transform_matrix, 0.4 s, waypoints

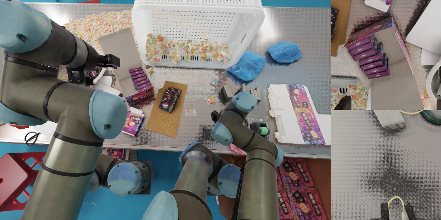R 260 -226 62, 0 0 -100, -76 -65 0, 18. L 372 269 417, 46 1 -89, -2 100 0, 88. Camera 34 38 852, 37 2 -93, 1 -100 -2
right matrix: 0.654 -0.756 0.004 0.260 -0.756 -0.654 -0.001 -0.226 0.003 -0.002 -1.000 0.062; gripper: 0.018
left matrix: -0.888 -0.015 0.459 0.372 -0.014 1.000 0.006 0.269 -0.459 -0.002 -0.888 0.417; gripper: 0.088

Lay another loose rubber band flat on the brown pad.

right matrix: 0.671 -0.741 0.003 0.255 -0.741 -0.671 -0.001 -0.098 0.003 -0.002 -1.000 0.061; gripper: 0.019
